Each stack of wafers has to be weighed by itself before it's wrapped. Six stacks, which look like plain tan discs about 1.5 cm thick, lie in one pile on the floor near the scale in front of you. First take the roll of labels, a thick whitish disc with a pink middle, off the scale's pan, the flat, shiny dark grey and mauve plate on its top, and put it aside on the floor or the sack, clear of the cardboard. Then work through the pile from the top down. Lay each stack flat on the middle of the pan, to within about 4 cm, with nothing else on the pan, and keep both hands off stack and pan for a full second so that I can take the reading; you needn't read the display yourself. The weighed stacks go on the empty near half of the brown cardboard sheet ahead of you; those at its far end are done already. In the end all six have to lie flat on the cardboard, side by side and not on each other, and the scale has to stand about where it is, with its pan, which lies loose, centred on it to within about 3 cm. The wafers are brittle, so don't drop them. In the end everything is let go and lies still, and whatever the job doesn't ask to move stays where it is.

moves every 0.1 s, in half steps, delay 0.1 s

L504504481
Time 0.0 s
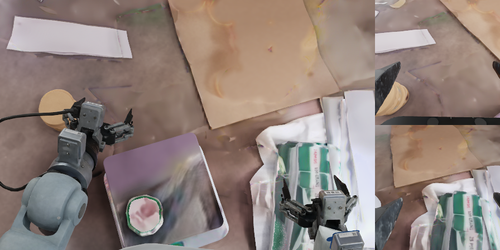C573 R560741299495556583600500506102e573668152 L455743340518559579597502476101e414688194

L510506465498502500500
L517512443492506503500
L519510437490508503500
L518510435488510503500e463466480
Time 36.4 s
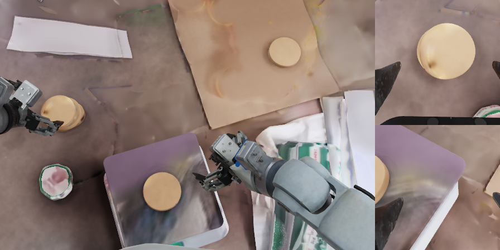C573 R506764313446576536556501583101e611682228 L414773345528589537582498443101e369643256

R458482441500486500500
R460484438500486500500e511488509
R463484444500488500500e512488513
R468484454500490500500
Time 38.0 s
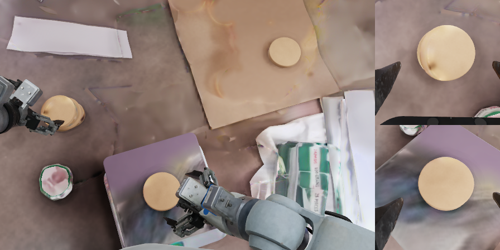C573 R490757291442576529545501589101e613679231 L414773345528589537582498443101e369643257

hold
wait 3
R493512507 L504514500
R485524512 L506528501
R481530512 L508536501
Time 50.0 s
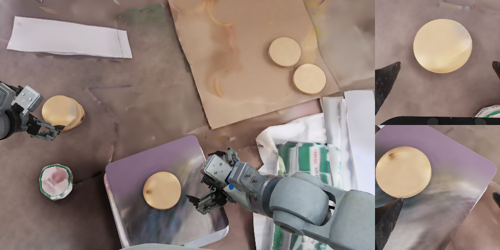C573 R501759302443576531548501588101e620669242 L413777343528588537582498443101e369645256

R470494471500494500500
R464492466500494502500e492502517
R481496480e498494518
R486496486
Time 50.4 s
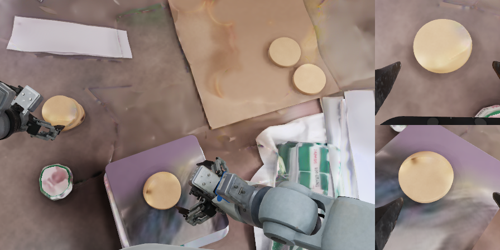C573 R496758297442576529546501589101e618670244 L413777343528588537582498443101e369645256

R484496486
R482496482
R486498484
R488498487e496494519
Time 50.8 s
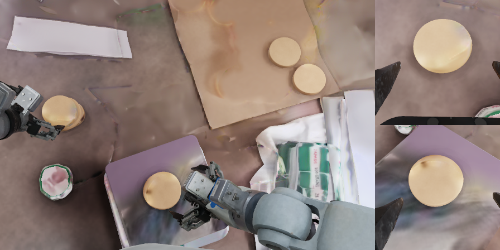C573 R493758295442576529546500589101e617670245 L413777343528588537582498443101e369645256

R488498487e497492523
R489496489
R489496489
R493498493
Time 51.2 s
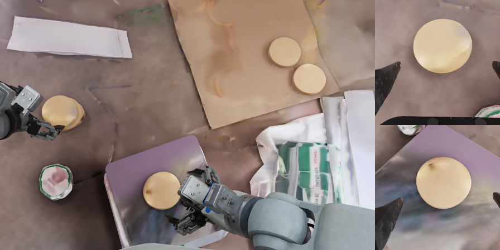C573 R491757293442576530546500589101e617670248 L413777343528588537582498443101e369645256

R495500495e500494514
Re500494514
hold
hold
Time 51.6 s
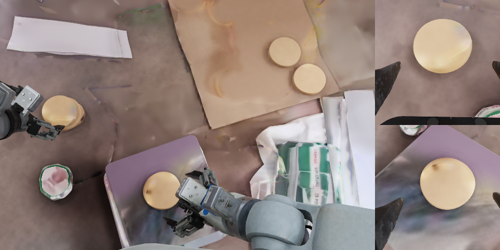C573 R490757292442576529546501589101e616670249 L413777343528588537582498443101e370645256

hold
R493512507 L503514508
R485524512 L506528517
R484532514 L509532521
R485534512e477508527 L505530522
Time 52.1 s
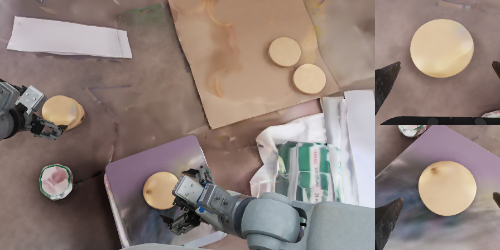C573 R488760294442576529546500589101e614671251 L415781346528588537582498443101e372649258

R487530510e479504529 L502526518
R489528511 L504524516
R491522509 L504520514
R493520507 L503518512
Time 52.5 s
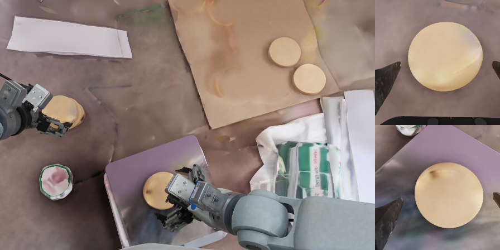C573 R484765296442576529545500589101e610673255 L416786348528589537582498443101e375653261

R495516505 L501514510
R494514503e490498519 L501510508
R498510500e494492521 L501506506
R502506504 L500502504
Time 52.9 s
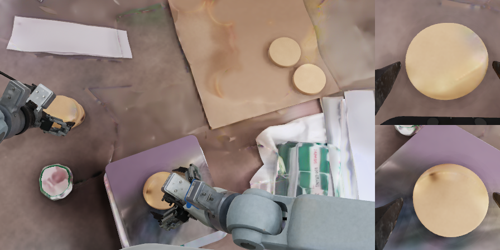C573 R483767296442576529546501589101e608674257 L416789349528589537582498443101e376655262

R504504502500498498467 L500498504500502500467
R502502502500500500467 L500496504500502500467
R502502502500500500476 L500498504500500500476
R502504500500500500486 L498500502500500500483
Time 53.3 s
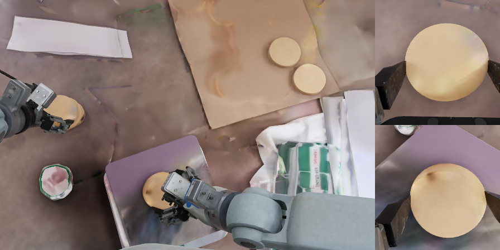C573 R483767296442576529545501589083e608673258 L417789350528589537582498442086e377655262

R502488500500500498486e504488514 L500486500500500500483
R502474500500500498486e506482517 L500470502500500500483
R498456500 L500454502
R498448502 L503446506
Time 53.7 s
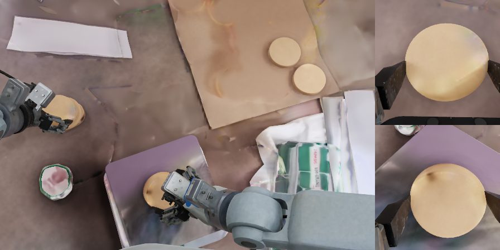C573 R484764296443577529545500589083e608671260 L416786349528589536582498443086e375654262

R496464502 L504464503
R497482504 L504486503
R500496502
R500496502
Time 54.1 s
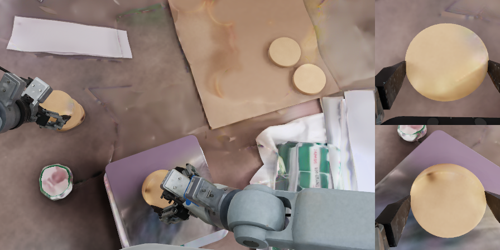C573 R483759296443577529545500589083e610669260 L417780350528589537582498442086e373650261

R498496502
R498496502
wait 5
R510502519
R522502536
R535506558500506500490
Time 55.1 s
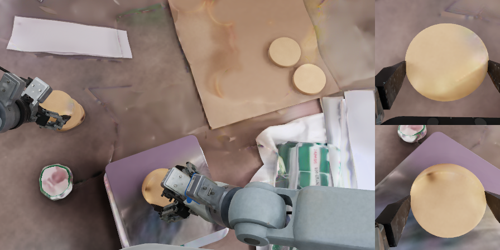C573 R485759299442576528545501589083e611668261 L417780350528589537582498442086e373650261

R536506564500512500490
R538506566500514500490
R538506566500512500490e505484511
R539508568500514500490e503484512 L515490488
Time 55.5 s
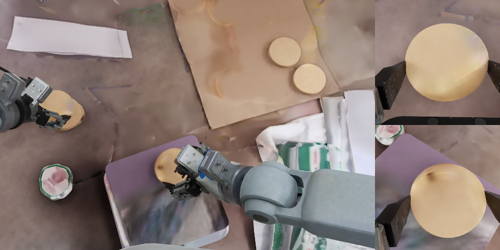C573 R491760310444576532551501586083e612666261 L417780350528589537582498442086e373650260

R539508568502514498490 L527482477
R540508564502516498490 L548476464
R540506566500518500490 L557476457
R538506566500520500490 L561474454
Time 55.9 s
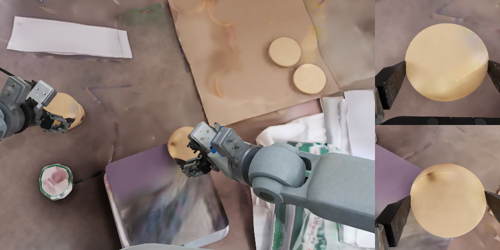C573 R499761324449576539562501579083e613664263 L422776345527589537582499443086e371647258

R538506566500520500490 L559472453
R536508564500518500490 L559472453
R536510564502520500490 L559472455
R536514564502520500490 L559472455
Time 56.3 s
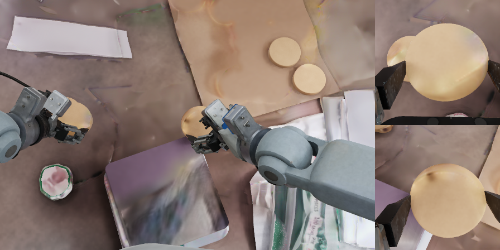C573 R506762336454576545571501571083e612665263 L431771338527589537582499443086e369644256

R534518560500520500490 L559472455
R536524562500522500490 L559474453
R536526560500522500490 L561476452
R535530558500520498490 L558480451
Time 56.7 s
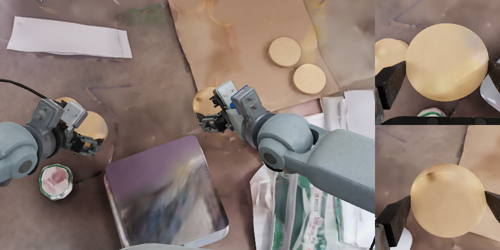C573 R514766350462576552582501558083e608668264 L443765329527589537582499443086e368643254

R535530558500520500490 L560484450
R535530558500520500490 L560492448
R537534558500520498490 L566496446
R536532560500520500490 L566500444
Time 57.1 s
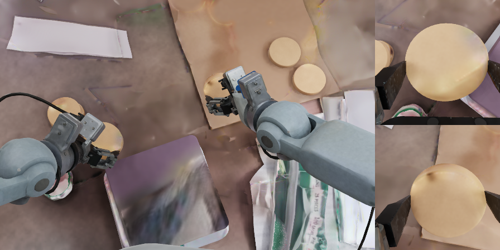C573 R519771360469576557588501548083e604671266 L451762322527589538582499443086e369644253

R537532558500520500490 L566500446
R539532558500520500490 L564500446
R537532558500518500490 L564500446
R537532558500516498490 L564500444
